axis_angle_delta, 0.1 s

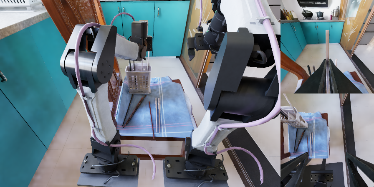R 279 -191 323, 49 0 -87, 1 -100 1, 90. L 505 51 317, 99 1 -13, 0 -100 -3, 5. Camera -240 1 556, 78 8 -62, 7 -100 -4

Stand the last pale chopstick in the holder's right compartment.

right position: 0.0 0.0 0.0
left position: 0.2 0.0 -4.3; rotation: 0.20 -0.86 -0.47 2.1; gripper: 0.0
